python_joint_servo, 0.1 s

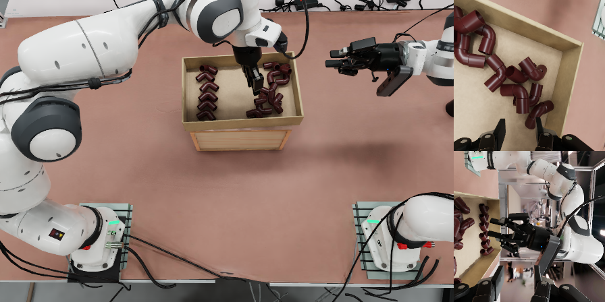R joints -1 -11 2 -144 90 91 136, 425 -246 407, 0 100 -2, 0 2 100, 40. L joints -23 30 -33 -79 -3 104 18, 397 -35 311, -26 -18 -95, -90 -31 31, 41. Camera -55 34 1047, 32 2 -95, -1 -100 -2
right.servo_j([-0.019, -0.199, 0.032, -2.516, 1.574, 1.596, 2.376])
right.gripper.move(0.040)
left.servo_j([-0.396, 0.523, -0.572, -1.374, -0.051, 1.809, 0.311])
left.gripper.move(0.041)

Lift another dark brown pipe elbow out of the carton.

right.gripper.move(0.041)
left.servo_j([-0.426, 0.554, -0.562, -1.378, -0.030, 1.830, 0.307])
